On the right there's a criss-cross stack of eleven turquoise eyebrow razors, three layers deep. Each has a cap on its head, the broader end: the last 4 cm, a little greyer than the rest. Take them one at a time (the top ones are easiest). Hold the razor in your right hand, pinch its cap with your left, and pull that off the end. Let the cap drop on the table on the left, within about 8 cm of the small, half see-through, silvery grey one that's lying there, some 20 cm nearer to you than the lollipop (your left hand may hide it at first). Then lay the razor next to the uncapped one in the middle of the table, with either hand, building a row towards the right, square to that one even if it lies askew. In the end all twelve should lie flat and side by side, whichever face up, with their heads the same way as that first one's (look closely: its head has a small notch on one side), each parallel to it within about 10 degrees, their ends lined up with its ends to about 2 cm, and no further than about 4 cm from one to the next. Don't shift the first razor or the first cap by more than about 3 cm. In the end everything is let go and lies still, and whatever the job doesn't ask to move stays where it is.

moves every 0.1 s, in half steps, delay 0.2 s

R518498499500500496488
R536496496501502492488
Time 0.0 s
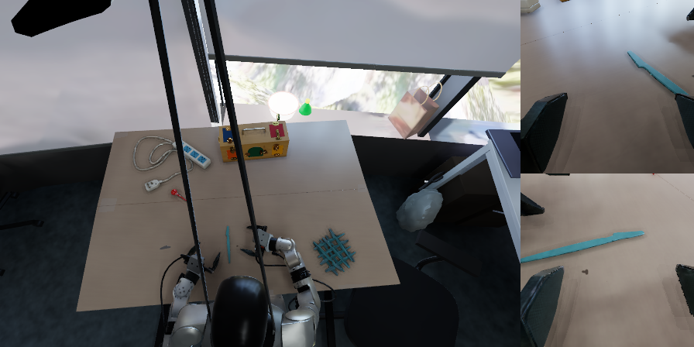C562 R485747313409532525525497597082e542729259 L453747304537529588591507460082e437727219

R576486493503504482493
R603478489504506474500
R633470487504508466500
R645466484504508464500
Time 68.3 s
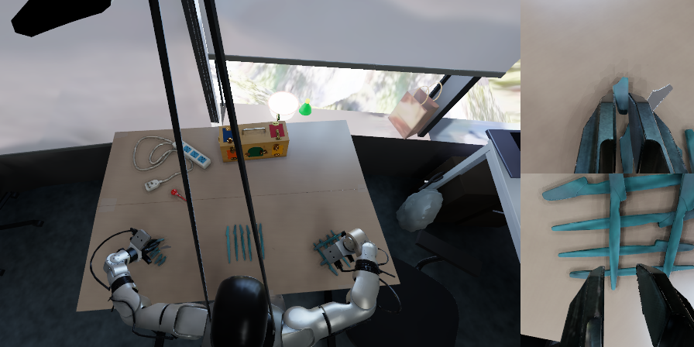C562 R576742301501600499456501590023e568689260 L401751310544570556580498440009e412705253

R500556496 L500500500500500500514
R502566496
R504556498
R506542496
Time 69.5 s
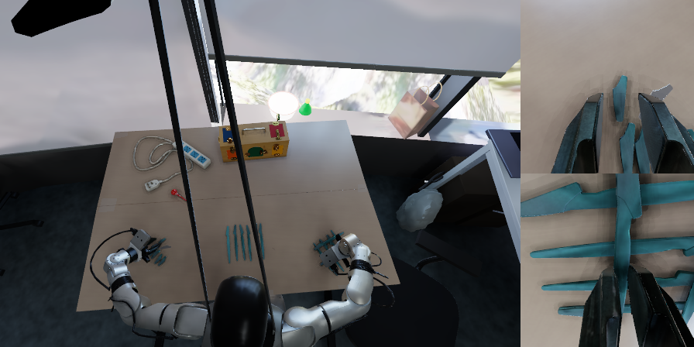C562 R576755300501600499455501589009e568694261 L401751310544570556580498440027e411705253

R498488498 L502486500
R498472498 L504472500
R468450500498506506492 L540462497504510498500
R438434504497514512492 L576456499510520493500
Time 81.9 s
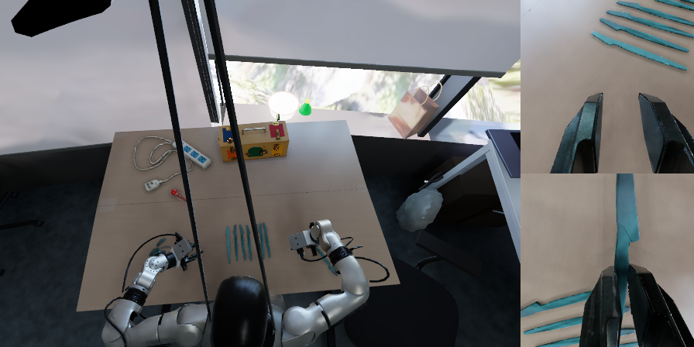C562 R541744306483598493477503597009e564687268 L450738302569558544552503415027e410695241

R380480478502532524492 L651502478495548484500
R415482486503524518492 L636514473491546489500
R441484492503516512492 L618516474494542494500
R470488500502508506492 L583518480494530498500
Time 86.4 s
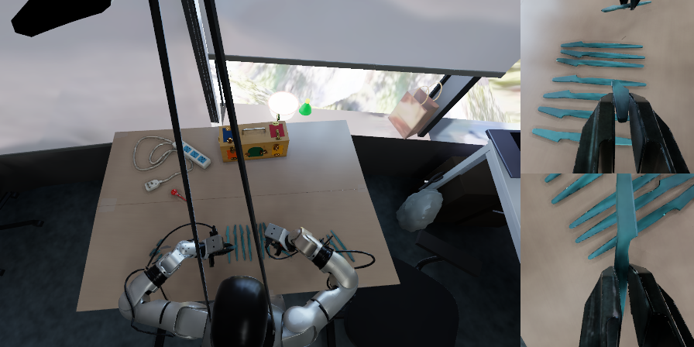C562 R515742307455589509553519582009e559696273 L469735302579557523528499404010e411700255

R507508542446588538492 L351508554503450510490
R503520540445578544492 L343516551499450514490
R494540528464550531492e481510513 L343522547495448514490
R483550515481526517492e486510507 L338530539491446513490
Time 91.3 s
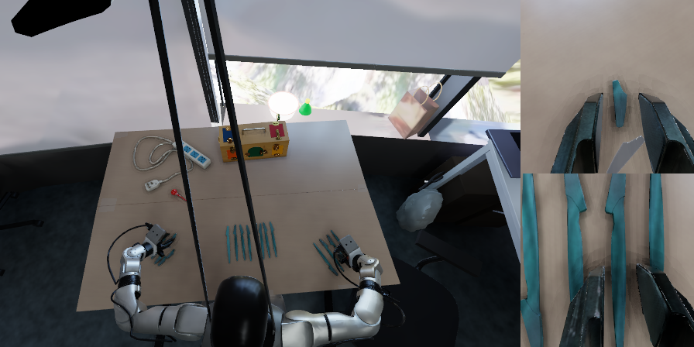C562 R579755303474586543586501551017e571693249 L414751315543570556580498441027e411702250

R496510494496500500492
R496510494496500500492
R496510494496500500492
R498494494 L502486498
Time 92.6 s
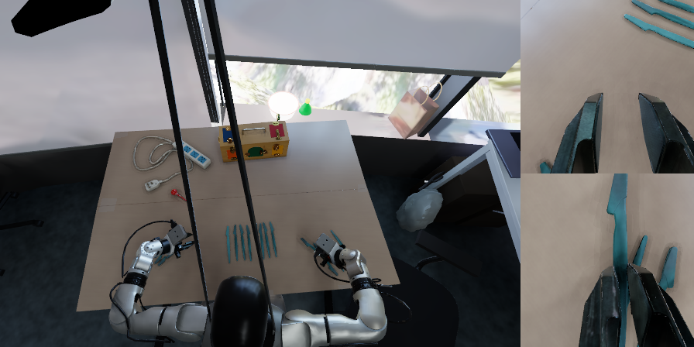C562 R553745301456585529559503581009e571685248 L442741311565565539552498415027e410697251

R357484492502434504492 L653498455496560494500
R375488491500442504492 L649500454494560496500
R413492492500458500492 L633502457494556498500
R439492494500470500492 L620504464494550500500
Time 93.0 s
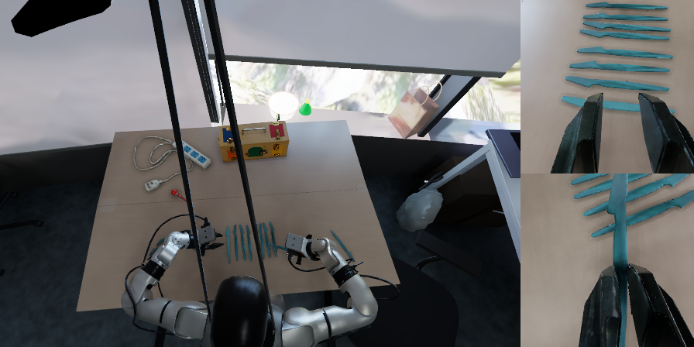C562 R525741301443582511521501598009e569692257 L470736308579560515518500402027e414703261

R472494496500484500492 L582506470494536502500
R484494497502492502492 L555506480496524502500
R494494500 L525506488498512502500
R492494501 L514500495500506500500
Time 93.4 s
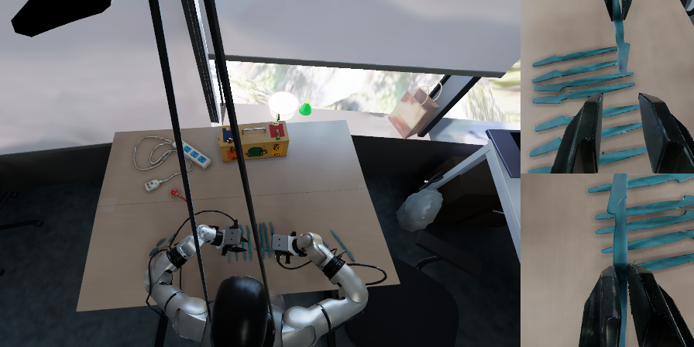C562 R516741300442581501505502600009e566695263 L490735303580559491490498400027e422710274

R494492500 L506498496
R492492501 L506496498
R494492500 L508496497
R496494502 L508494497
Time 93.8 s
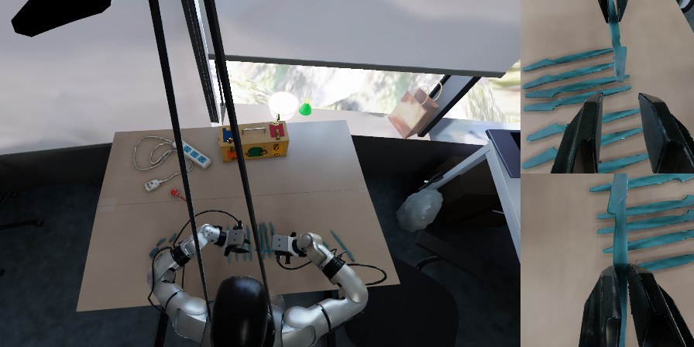C562 R515741300442581500505503600009e566695263 L491736302579560488488497401027e424710275

R496496502 L506496498
L504498498
hold
hold
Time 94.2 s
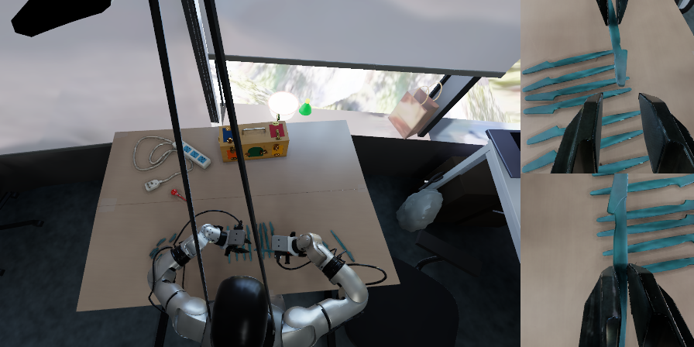C562 R515740300441581501504502600009e566695263 L492736302580559488487497401027e424710276

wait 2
L510504497500502502500
L518510497500502506500
L528518496499502510500
L534526496499500512500
L530526496499500510500
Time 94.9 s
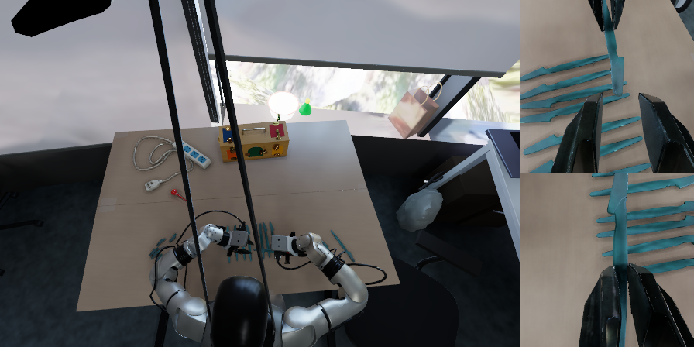C562 R515740300441581501503501600009e566695264 L495736301578560486485497401027e426711277

L520524497499498508500
L510518499
L508514501
L504508502500498502472
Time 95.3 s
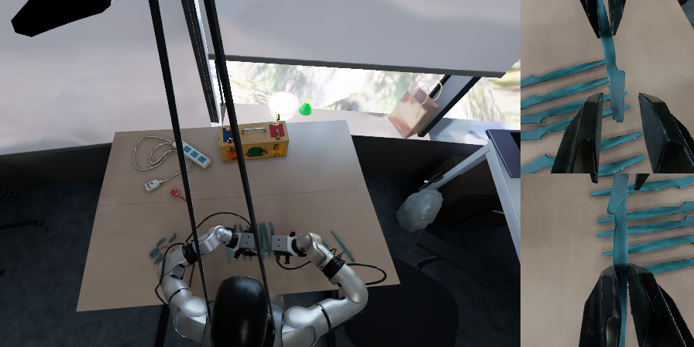C562 R515740300441581501503501600009e566695264 L500740299575564485484496401027e430712280

L502506502500498500472
L498504502500500500486
L498502502500500500491
L498502500500500500491
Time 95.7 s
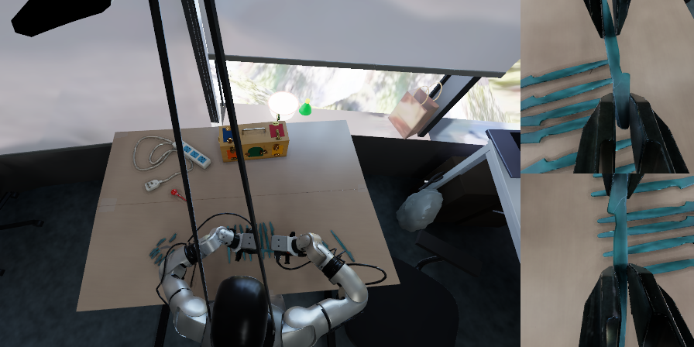C562 R515740300441581500503502600009e566695264 L501741300575564486485497401010e431713280

L498504500500498502491
L492500501
L484500501
L466494502
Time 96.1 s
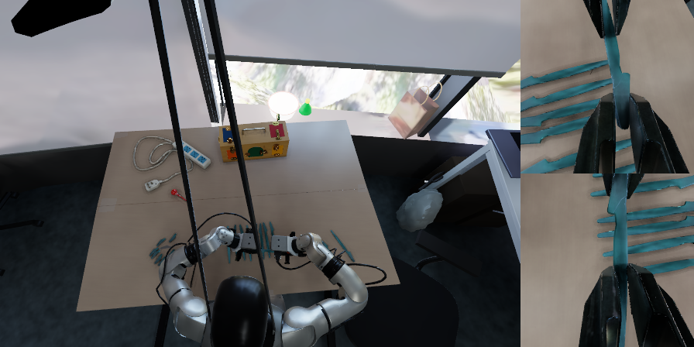C562 R515740300441581500503502600009e566695264 L501741300575564487485497401010e430713280

L450490503
R504500500 L440486504
L440482504
R502502504498510500492 L452480503
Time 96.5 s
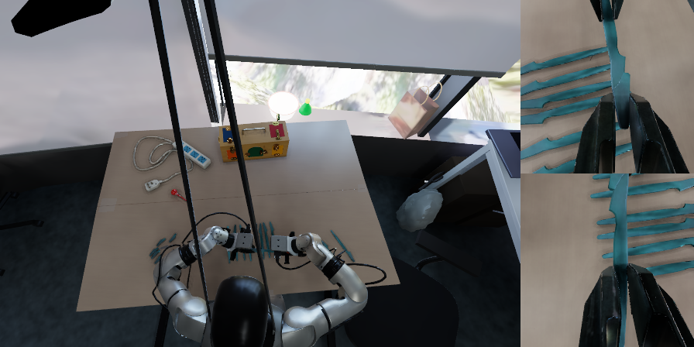C562 R514740300441581501503501600009e566695264 L494741300574566487485497401010e427711278

R502502506496520500492 L460482503
R507506512492546503492 L440488508500490496491
R511510515488566505492 L415492514500478498491
R515514521487586509492 L389500522502460498491
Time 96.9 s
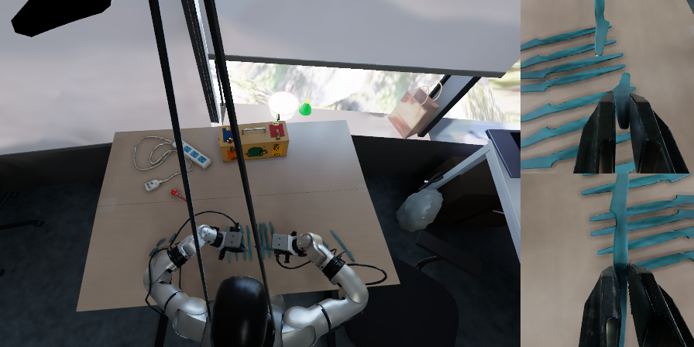C562 R516740302442581506512502599009e566696263 L485739301574566487486496401010e421708273

R518514527487598511492 L378502530506446498491
R518514527487604513492 L370504537508436499491
R518512527487606515492 L371498543510434499491
R520516525491604517492 L369498547510434499491
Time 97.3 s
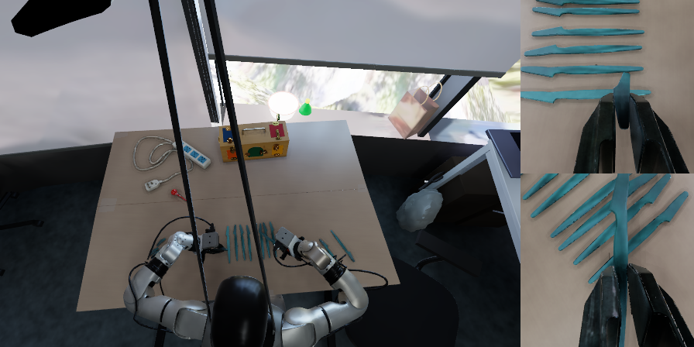C562 R519744307449580531561509578009e567700260 L464743302573568504512493401010e413702260

R522522525493602517492e470580474 L365500549510432501491e493484458
R513532521497576514492e468572476 L361500550510432503491e496500468
R507538518501550510492 L357502550508432503491
R509538511502524502492 L371510543506438504491
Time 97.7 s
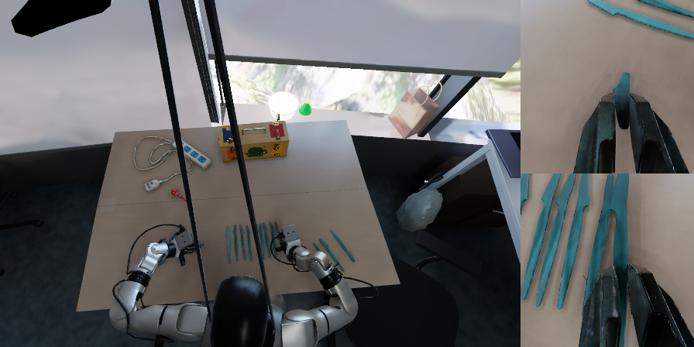C562 R521749312470578555595521523009e563713256 L437747307562570536555495416010e410696250

R502532504502510500492 L386522532502444504491
R496522498 L427528517500466504491
R492512495 L458534507498482502491
R492506495498498502514 L480528495496494502491
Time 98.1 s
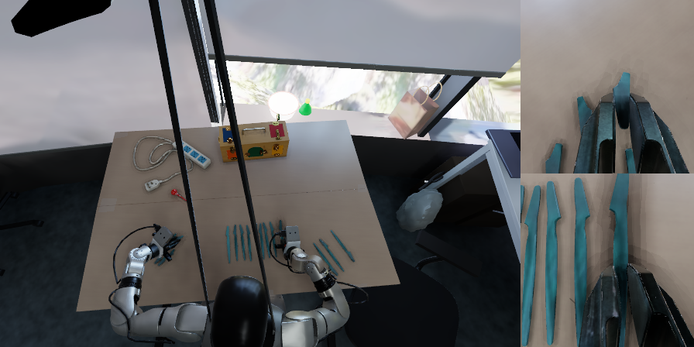C562 R523753314477578559597520512009e560718254 L420750313547569554577498436010e410699248

R491506493498498502510 L486514495
R491504493498498502506 L490504495
R491502493 L492502497
R494486494 L494500498
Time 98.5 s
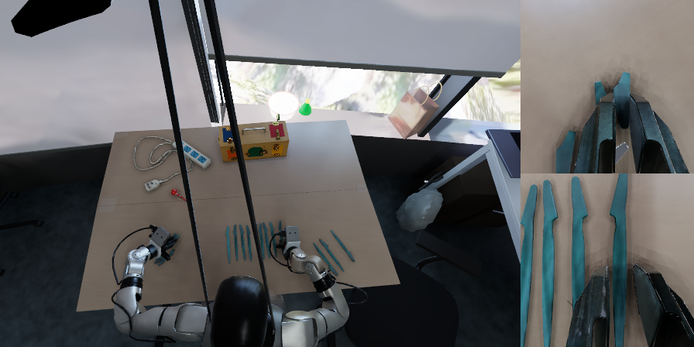C562 R523754314477578559597520512018e560719254 L417753314544570556580498440010e410702249

R496472496 L494500498
R533458488498490496500e522474497 L494502498
R569452479495480490500e539450483 L494500498
R612460466493468484506
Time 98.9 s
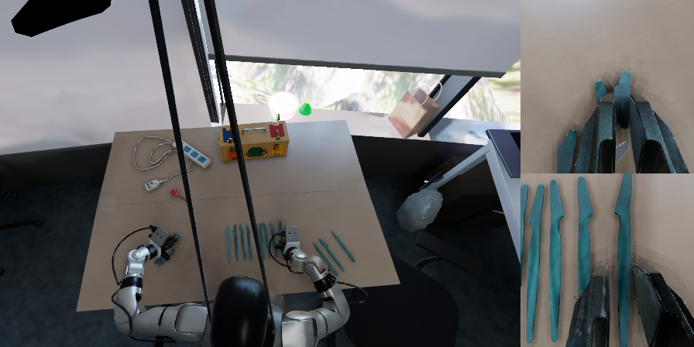C562 R523752313476578558597520513018e561717253 L417754314544570556580498440010e410702249

R631472457491462485506
R651482458493462480500
R654480461497462480500
R640478470503464480500
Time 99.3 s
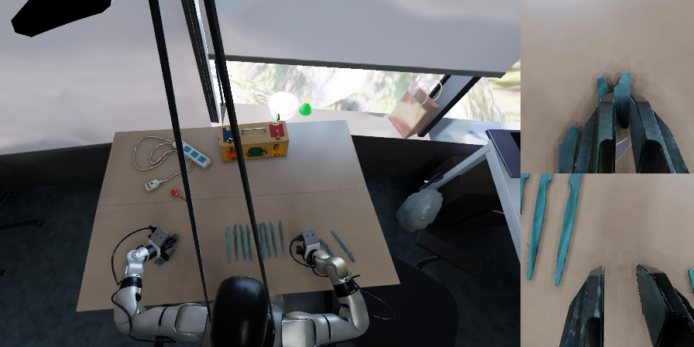C562 R546747305473584546594513532023e569703246 L416754313544570556580498440010e410702249

R627476477505466482500
R593478488505474488500
R570482493505484490500
R540492495504492494500
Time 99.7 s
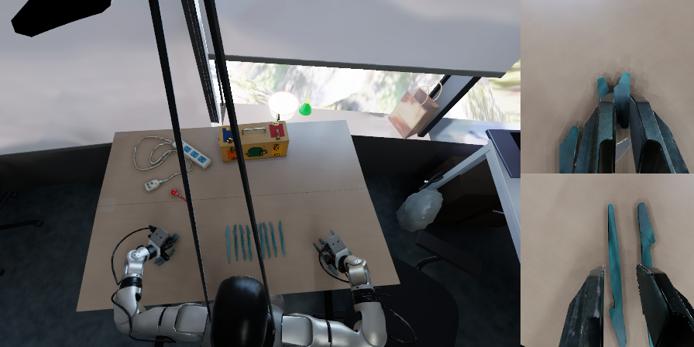C562 R566745299472587541587506549023e572691240 L416754313544570556580498440010e410702249

R524496498502498494500
R514494501
R510496499
R510496501
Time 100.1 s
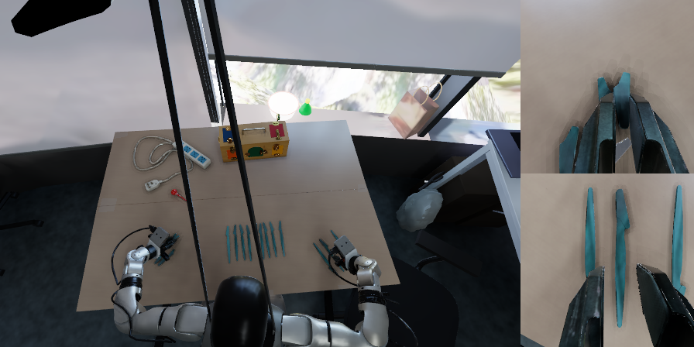C562 R571744298471587541584502554023e572690239 L416754313544570556580498440010e410702249

R510494503
R508496503
R506496502
R502498502
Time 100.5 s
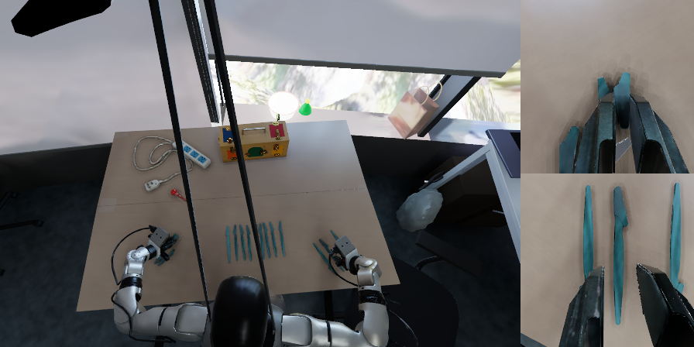C562 R572743298472587541584502554023e572689239 L416754313544570556580498440010e410702249

hold
hold
hold
R500518498 L500500500500500500519
R500534498 L500500500502500500519
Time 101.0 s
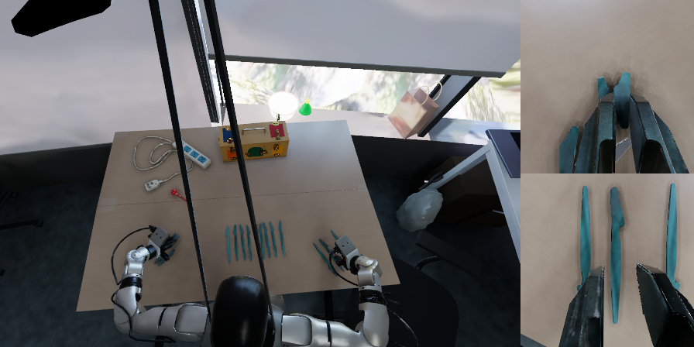C562 R572743299473587541584501554023e572690240 L416754313544570556580498440010e410702249

R500554498 L500500500502500500514
R502568498
R502560496
R504546496
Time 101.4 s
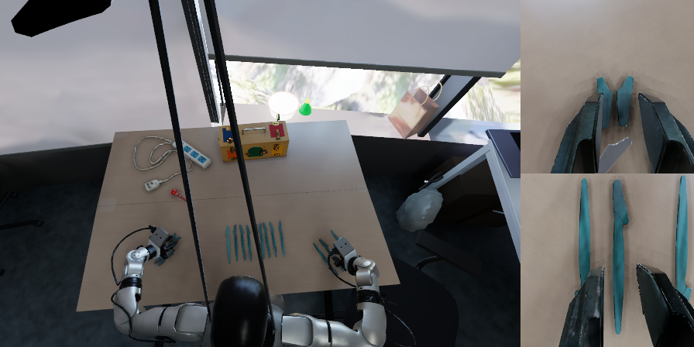C562 R572749299472586542584502554023e572693240 L416753313544570556580498440027e410702249

R502526496
R500514498
R498510494496500500476
R496510494496500502476
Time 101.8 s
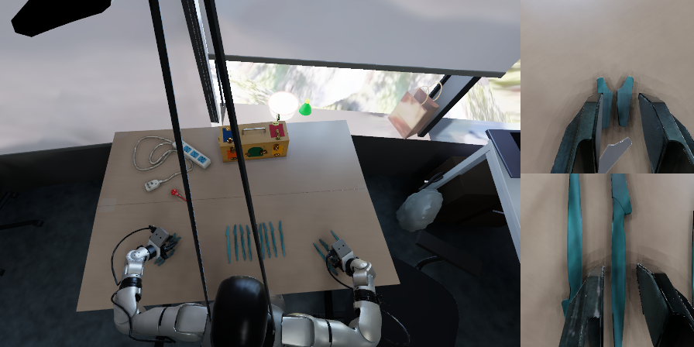C562 R572755299473587542584501554023e571698241 L416753313544570556580498440027e410702249

R498510494496502500489
R499510492496502500492
R497510492496502500492
R500510494498500500492
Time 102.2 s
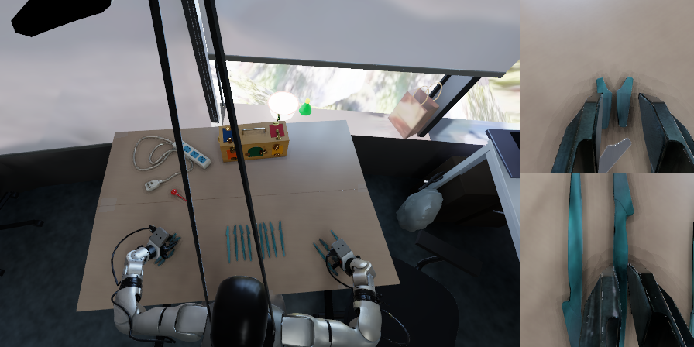C562 R572755299472586542584501554009e571698241 L416754313544570556580498440027e410702248

R500494494 L502486500
R499480492 L504472500
R472458494498488502492 L540460493500512498500
R440434504502474504492 L574450493504522498500
R395438511507454508492 L617456486506536494500
R364456511507440510492 L643460484509544491500
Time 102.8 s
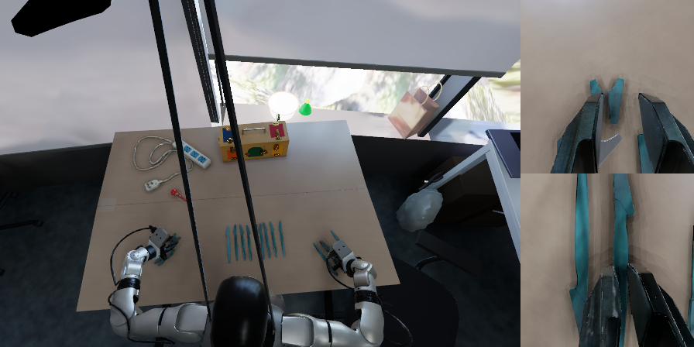C562 R571752297473588539582501557009e572695240 L419750312545571554578498437027e410698248

R348470508507430510492 L655466479509548491500
R350480502504428506492 L655472473506548494500
R351488494500428506492 L654478467502550494500
R353492494498428506492 L650488462500550494500
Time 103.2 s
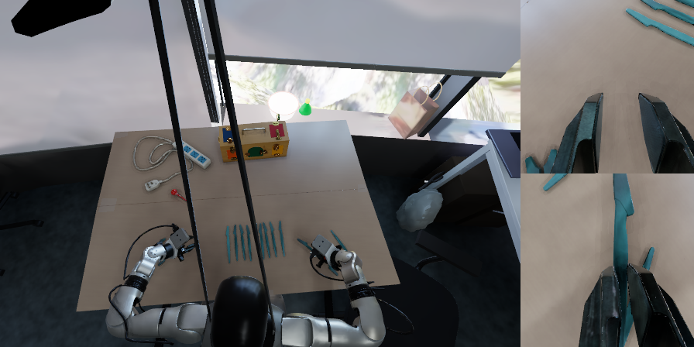C562 R549743301456584532558500582009e572692244 L443742310561566544559500419027e410695248

R373494491496436504492 L647496456496548496500
R391498489496444500492 L645502452494548498500
R425500489496460498492 L627506453492544501500
R447500492496472500492 L611508458492540503500
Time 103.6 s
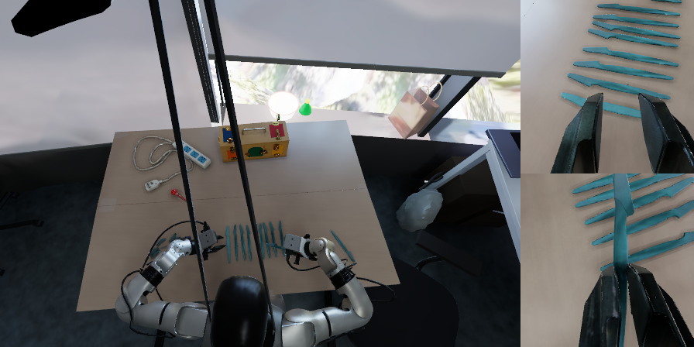C562 R521740301442581509516500599009e568699257 L475735306577559524528502404027e413701259

R476500494498486500492 L576510469494528504500
R490498499500492500492 L553508476496520504500
R496494500 L523510484496510504500
R496492500 L511504491498506502500
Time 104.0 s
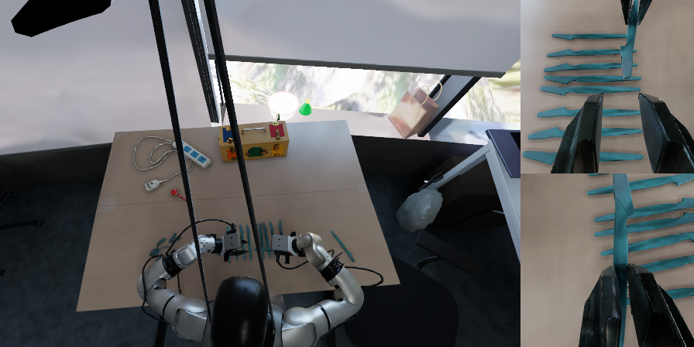C562 R515741300442581502505502600009e565701263 L490735302581558509511501401027e419708270

R494492500 L502504496
R494492500 L504500498
R494494500 L504500496
R496496500 L504500496
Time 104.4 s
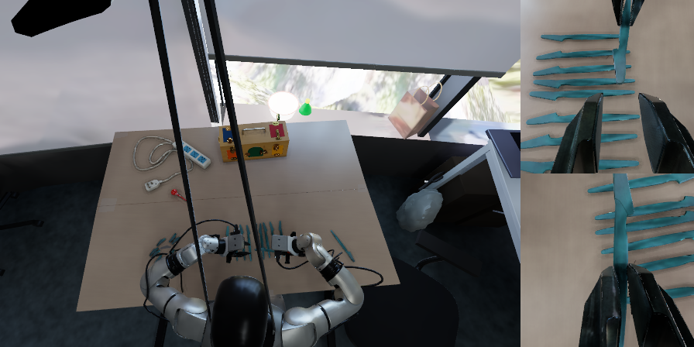C562 R515741300442581501504502600009e565701263 L491736301580559506508499400027e420709271

L504500496
hold
hold
hold
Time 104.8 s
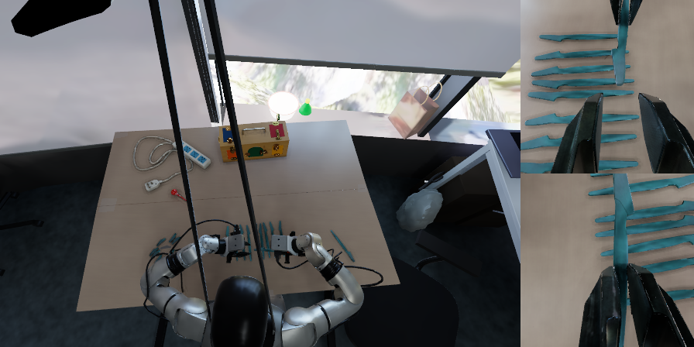C562 R515740300442581501503501600009e565701263 L492736300580560506508499400027e420709271

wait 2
L510504501
L520510503500498504500
L530518504500498506500
L534526506501496508500
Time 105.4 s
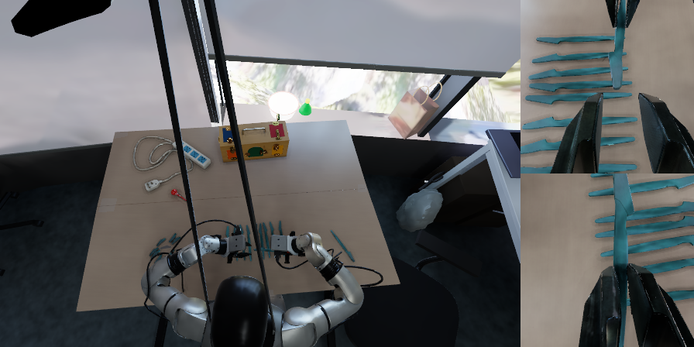C562 R515740300442581501503501600009e565701263 L493736300580559505506499400027e421710272

L530526506500498506500
L521526507498496506500
L510520505
L508514503
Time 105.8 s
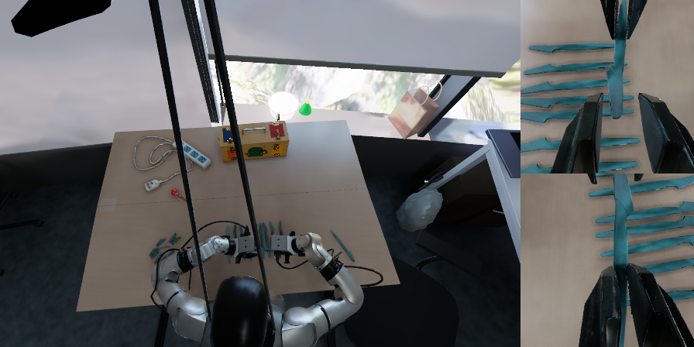C562 R515740300442581501503501600009e565701263 L500739300579561505507500400027e426713276

L504508504500498500472
L502504504502500500472
L500500502502500500486
L500500502500500500491
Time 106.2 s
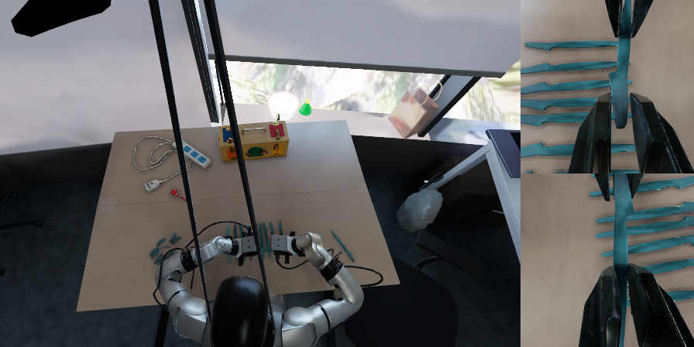C562 R515740300442581500503502600009e565701263 L501741301578562506508500400012e428714277

L500500502500500500491
L500500500500500500491
L492500501
L486498501
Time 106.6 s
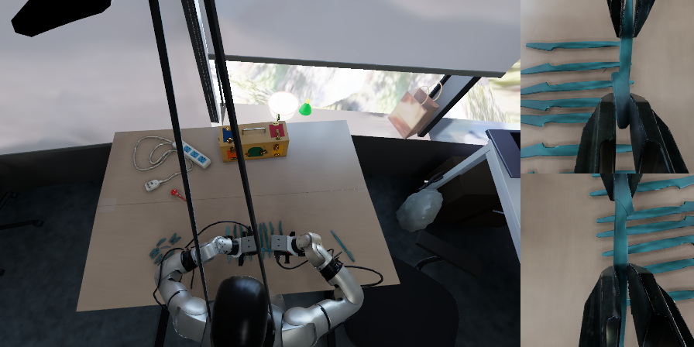C562 R515740300442581500503502600009e565701263 L501741301578562506508500400010e428714277

L468494502
L450490503
L440486504
L442482502
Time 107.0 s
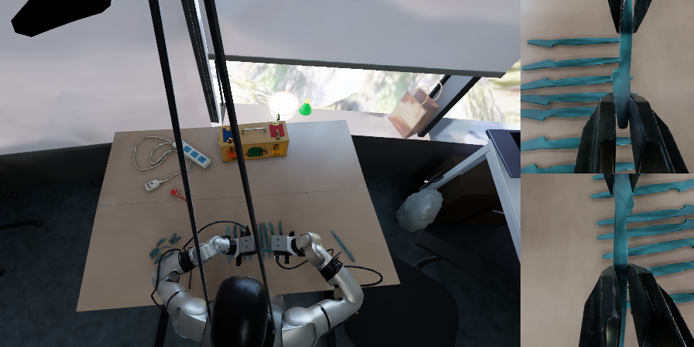C562 R514740300441581500502501600009e565701263 L498741301578562506507500400010e425713275

R504500498498512502492 L450482501
R508502497496522502492 L458482501
R516504499493548509492 L436490508500490498491
R522504504493568513492 L407494516500480500491
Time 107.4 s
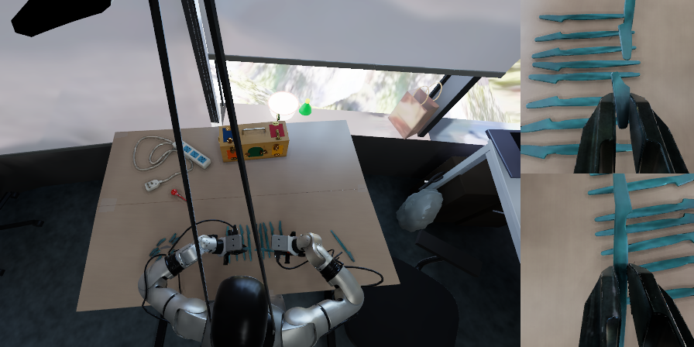C562 R516741300442581503509502600009e566702261 L486739301577563506508500400010e417707268

R531504516491590517492 L378502526500466500491
R534502530493602519492 L368500537504458500491
R537502540497608520492 L359502546504452500491
R541504543499608520492 L357498552506450500491e489472459
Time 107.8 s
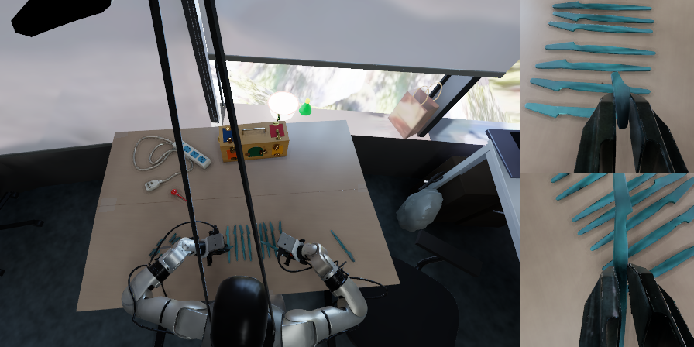C562 R520743302442578525549509587009e566706255 L469742302573566515523497403010e412701259

R545514545501606518492 L353500554506448502491e494490470
R547526543503602516492 L349502554504448504491
R536544528501570510492 L347504553502448504491
R521556517500540502492 L343510545500446504491
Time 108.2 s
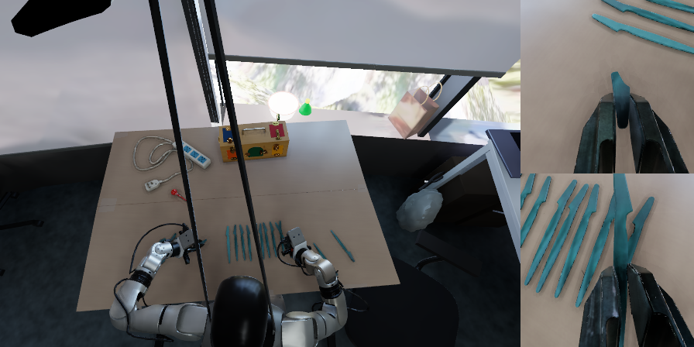C562 R525744311461570560590518538009e558721250 L443746309564568536551498414010e410696251

R509548509502516496492 L354520536498450504491
R490538503 L368530527496456504491
R488522499 L412540510494472504491
R490516495 L448544498492484505491
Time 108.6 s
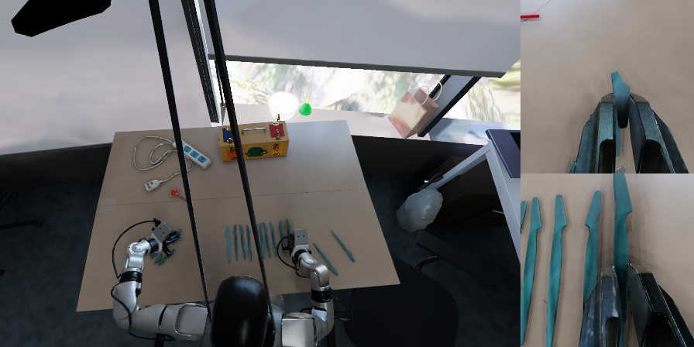C562 R529752315476569569597520513009e551728246 L420747318550567554574499433010e410700252

R491510493498498502514 L475530492494494504491
R491506493498498502510 L483514493
R491504493498496502506 L487504493
R492498497 L492502495
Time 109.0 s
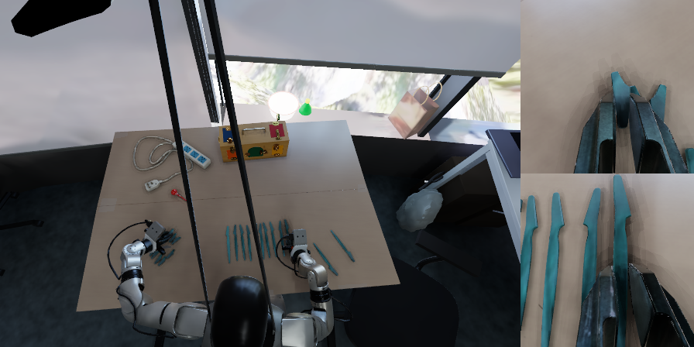C562 R529754315476569569597520513015e551729245 L412754319544570557580499440010e412705255

R494482496 L492502495
R496466496 L494500494
R531454486483484491500 L494500496
R562452472467468482500 L496498498
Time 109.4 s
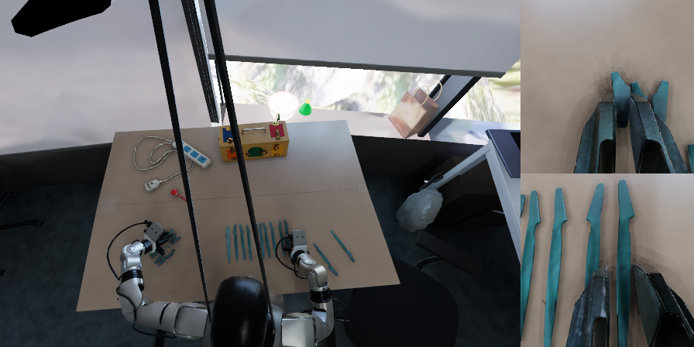C562 R529753315475569568597521514018e552727246 L411754318544570557580499440010e412705255

R599466453448454469506 L496496502
R614484438437448464506e604316523 L498496502
R616496438439454462500e569320511
R607502447447460464500
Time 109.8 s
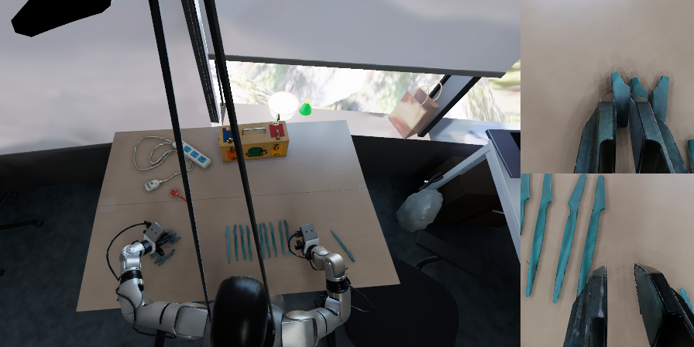C562 R542744310475584548594509532022e562714254 L411754318543571556580499440010e412705255

R575508461462472475500
R564510468472482476500
R537508481485492487500
R522498497495498492500
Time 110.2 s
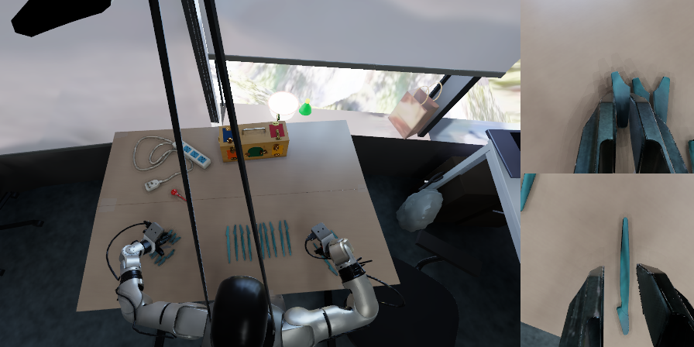C562 R558743302486598517585503552023e570690256 L410754318543570557580499440010e412705255

R512496505
R511492509504504498500
R509490509506504498500
R507490510506504500500
